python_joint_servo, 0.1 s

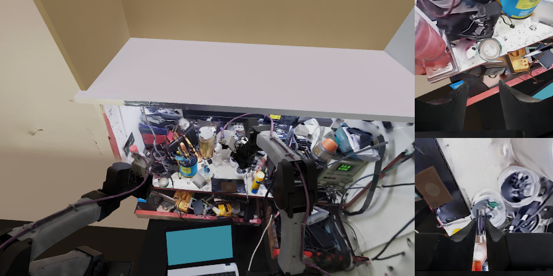R joints 12 125 106 -60 -19 -58, 436 -193 77, 11 35 -93, 95 -31 0, 13. L joints -17 69 28 3 5 2, 304 205 87, 73 -31 -61, -38 -93 2, 45. Camera -80 -44 823, 67 2 -74, 6 -100 3
right.servo_j([0.209, 2.188, 1.848, -1.042, -0.324, -1.015])
right.gripper.move(0.013)
left.servo_j([-0.292, 1.205, 0.495, 0.054, 0.093, 0.041])
left.gripper.move(0.045)

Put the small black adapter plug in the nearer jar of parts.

right.servo_j([0.202, 2.160, 1.827, -1.043, -0.338, -0.992])
right.gripper.move(0.000)
left.gripper.move(0.044)
